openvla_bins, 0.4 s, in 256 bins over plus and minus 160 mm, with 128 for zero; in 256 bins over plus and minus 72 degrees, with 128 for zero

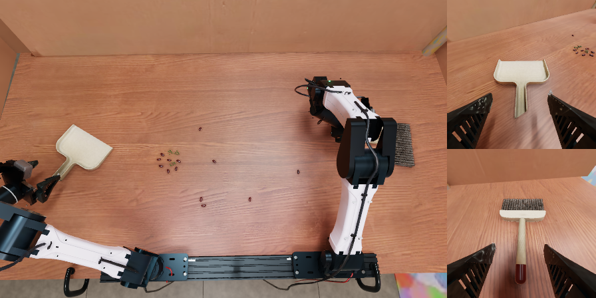R 429 -65 905, 83 30 47, -13 92 -36, 77. L -533 67 846, 44 -52 73, 86 49 -16, 85. Camera 897, 0 -36 -93

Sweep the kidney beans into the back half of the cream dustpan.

146 144 167 128 128 129 216 129 134 171 128 127 126 239
